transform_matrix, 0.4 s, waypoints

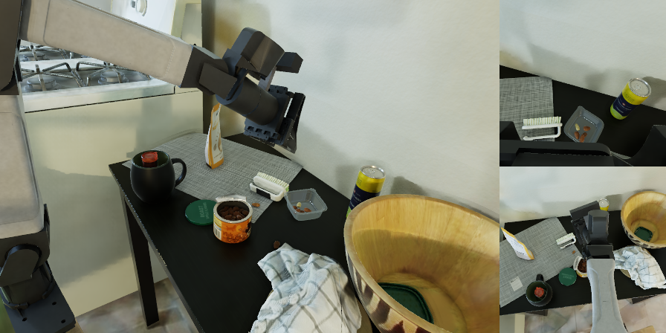R 461 -115 207, 84 -4 -55, 4 -99 13, 51. Camera 1 -464 503, 62 59 -52, 71 -70 6
matrix: 0.548 0.040 0.835 0.461 0.132 -0.991 -0.039 -0.115 0.826 0.132 -0.548 0.207; gripper: 0.051

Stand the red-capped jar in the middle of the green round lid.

matrix: 0.605 0.500 0.620 0.374 0.457 -0.855 0.244 -0.010 0.652 0.135 -0.746 0.202; gripper: 0.049
